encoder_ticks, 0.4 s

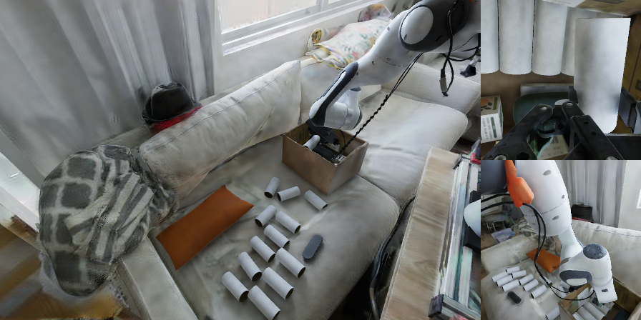R joints -37 77 7 -87 22 180 39, 562 -354 313, 29 -6 -95, 95 -13 30, 43. Camera 275 543 1071, 47 -54 -70, -79 -61 -6
1623,2924,2126,1061,2297,4101,2488,43

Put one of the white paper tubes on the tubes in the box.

1682,3160,2080,1402,2307,4018,2588,3
